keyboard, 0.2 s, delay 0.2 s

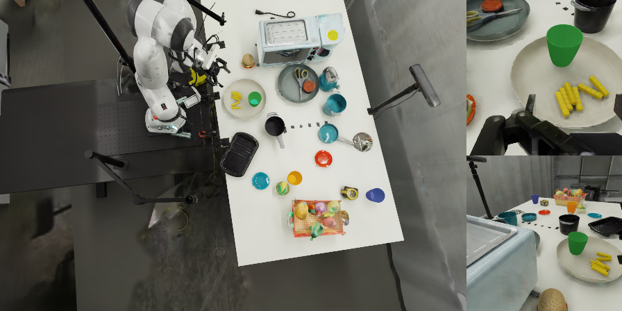R -39 1320 652, 74 57 -36, -44 0 -90, 87. Camera 1449, 0 99 17, 100 0 0

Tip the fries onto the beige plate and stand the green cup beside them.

> a1 x1
